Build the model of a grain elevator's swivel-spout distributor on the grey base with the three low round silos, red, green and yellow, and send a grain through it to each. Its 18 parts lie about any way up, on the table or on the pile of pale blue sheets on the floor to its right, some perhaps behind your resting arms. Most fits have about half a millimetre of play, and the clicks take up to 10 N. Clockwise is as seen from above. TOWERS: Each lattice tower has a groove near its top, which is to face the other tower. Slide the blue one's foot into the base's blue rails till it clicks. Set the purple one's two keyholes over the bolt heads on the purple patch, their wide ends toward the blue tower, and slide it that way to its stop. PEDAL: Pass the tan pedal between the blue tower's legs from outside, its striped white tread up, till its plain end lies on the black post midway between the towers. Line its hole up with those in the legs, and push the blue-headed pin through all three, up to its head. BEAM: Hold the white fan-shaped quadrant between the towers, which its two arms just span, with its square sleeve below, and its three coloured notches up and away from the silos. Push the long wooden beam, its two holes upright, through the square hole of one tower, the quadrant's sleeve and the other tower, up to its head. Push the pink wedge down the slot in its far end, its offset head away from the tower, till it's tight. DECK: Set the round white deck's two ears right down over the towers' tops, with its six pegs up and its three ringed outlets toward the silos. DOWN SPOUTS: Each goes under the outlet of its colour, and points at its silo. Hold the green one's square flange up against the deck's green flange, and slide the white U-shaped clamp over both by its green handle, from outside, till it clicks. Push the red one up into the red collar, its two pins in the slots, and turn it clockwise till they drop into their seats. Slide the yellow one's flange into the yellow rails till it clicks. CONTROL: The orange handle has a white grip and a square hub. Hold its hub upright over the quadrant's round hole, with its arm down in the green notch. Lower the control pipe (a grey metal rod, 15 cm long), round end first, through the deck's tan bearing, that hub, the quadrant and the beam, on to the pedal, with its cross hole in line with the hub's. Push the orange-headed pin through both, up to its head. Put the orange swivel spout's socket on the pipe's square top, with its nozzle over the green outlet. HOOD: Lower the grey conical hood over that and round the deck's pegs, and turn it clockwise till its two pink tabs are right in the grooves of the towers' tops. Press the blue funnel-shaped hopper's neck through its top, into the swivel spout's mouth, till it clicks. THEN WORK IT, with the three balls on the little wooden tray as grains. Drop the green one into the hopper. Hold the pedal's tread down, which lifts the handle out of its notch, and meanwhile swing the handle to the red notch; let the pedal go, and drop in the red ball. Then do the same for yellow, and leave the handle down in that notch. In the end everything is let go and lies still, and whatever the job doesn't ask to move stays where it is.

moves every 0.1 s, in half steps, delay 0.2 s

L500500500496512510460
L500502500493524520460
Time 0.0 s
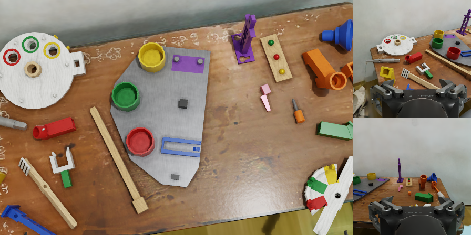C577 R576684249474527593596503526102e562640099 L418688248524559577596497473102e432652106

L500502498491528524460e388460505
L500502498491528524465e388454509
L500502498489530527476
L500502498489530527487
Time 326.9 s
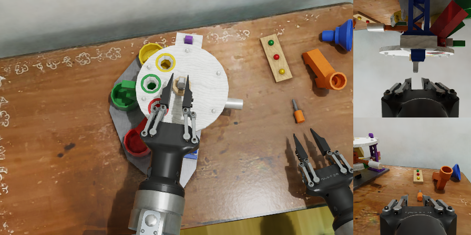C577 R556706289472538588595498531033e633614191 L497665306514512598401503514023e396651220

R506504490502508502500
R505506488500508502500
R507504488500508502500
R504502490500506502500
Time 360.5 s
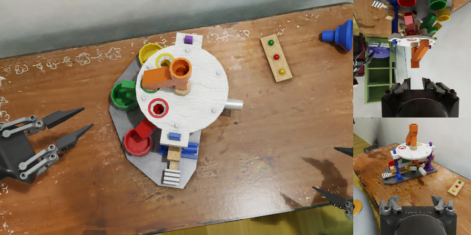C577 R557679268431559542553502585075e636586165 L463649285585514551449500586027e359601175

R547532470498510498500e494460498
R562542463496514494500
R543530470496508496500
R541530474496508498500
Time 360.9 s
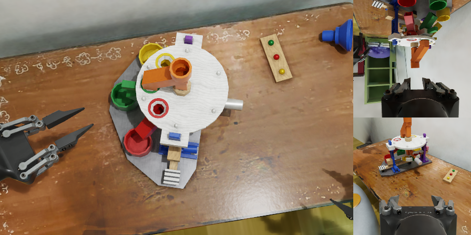C577 R566684263434560546559502581075e635579164 L463649285585514551449500586027e359601175

R551534474498512498500
R562544467496514496500
R543532476496508498500
R543532480498508498500
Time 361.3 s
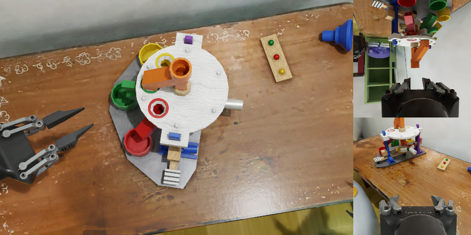C577 R575690258439562550564502576075e634576163 L463649285585514551449500586027e359601175

R551536478498512498500
R561548469496514496500
R541534478496508498500
R539534482496508498500
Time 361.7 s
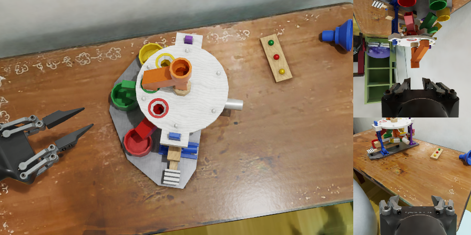C577 R585697254443563553570502572075e634575163 L463649285585514551449500586027e359601175

R547540484498510498500
R559550477498514496500
R539536482498510498500
R537536484496508498500
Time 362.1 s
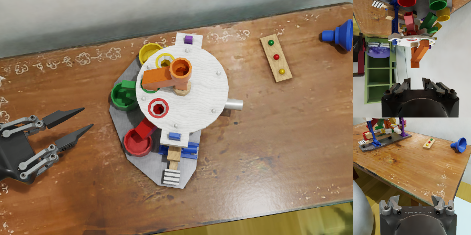C577 R594704251448564556574502567075e634577165 L463649285585514551449500586027e359601175

R547542488498510498500
R557552483498512496500
R539538484498508498500
R539538488498508498500
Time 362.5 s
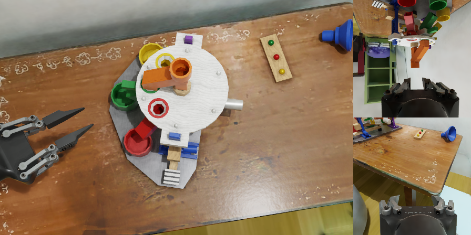C577 R603712248453566559579502561075e635580166 L463649285585514551449500586027e359601175

R548544490498510498500
R555554487496512498500
R540538490498508498500
R538538492498508498500
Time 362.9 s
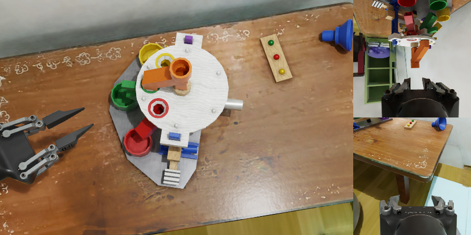C577 R611720246458567561583501556075e636585168 L463649285585514551449500586027e359601175

R546546494498510498500
R554556491498510496500
R538540492498506498500
R536540496498508498500
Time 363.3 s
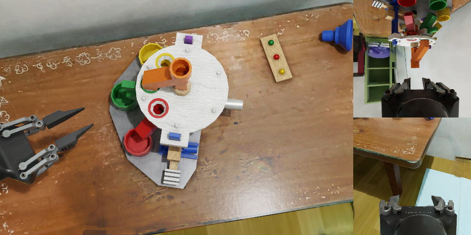C577 R620728246463568563586501550075e636592170 L463649285585514551449500586027e359601175

R544546500498510498500
R548554498498510498500
R538538496498506498500
R530534497498506498500
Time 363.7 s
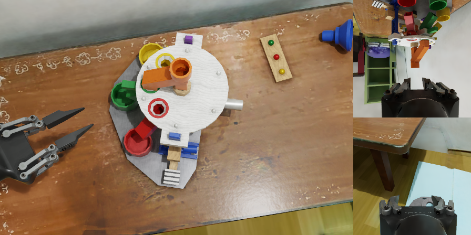C577 R628737246467569564589501545075e636599172 L463649285585514551449500586027e359601175

R528530501500506498500
R524530499
R522524499498504498500
R518520499
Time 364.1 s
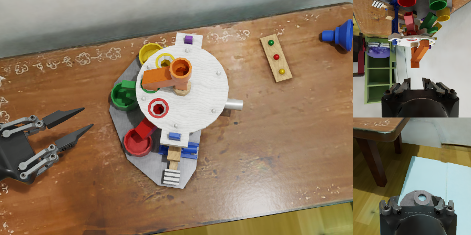C577 R634743246471570565591500541075e636605174 L463649285585514551449500586027e359601175

R512514499
R510512500500502500500e498516490
R512512499e498516490
R510512498500502500500
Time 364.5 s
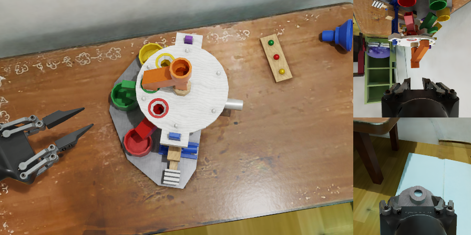C577 R637747246473571565592499540075e635609174 L463649285585514551449500586027e359601175

R512512499
R508506502500502500500
R504502502
hold
